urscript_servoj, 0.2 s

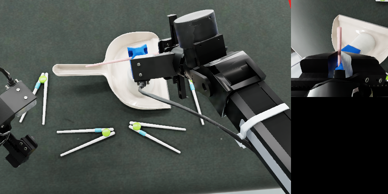R joints 19 126 110 -31 -5 -81, 553 -44 168, 58 31 -75, -77 -10 -64, 7. L joints 7 107 87 -52 10 56, 419 274 154, 30 -14 -94, 75 65 14, 84. Camera 264 18 707, 33 -3 -94, -8 -100 0
servoj([0.3349, 2.1964, 1.9117, -0.5386, -0.0937, -1.4216]) # right
rq_move(235) # right
servoj([0.1236, 1.8740, 1.5132, -0.9128, 0.1716, 0.9727]) # left
rq_move(2) # left

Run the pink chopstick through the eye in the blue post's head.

servoj([0.3349, 2.1965, 1.9117, -0.5386, -0.0915, -1.4216]) # right
rq_move(255) # right
rq_move(0) # left
